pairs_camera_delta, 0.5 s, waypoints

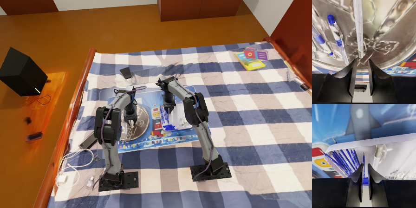R 85 51 1103, 4 57 82, 100 -1 -4, 8. L -151 120 1043, 2 55 84, 100 -9 4, 24. Camera 981, -2 -53 -85

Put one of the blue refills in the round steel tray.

R: position x=-3 y=-2 z=+6 rotation rx=+1.2 ry=-1.0 rz=+0.0 grip=-1 | L: position x=-65 y=-32 z=-57 rotation rx=+8.8 ry=+3.0 rz=+3.7 grip=+1
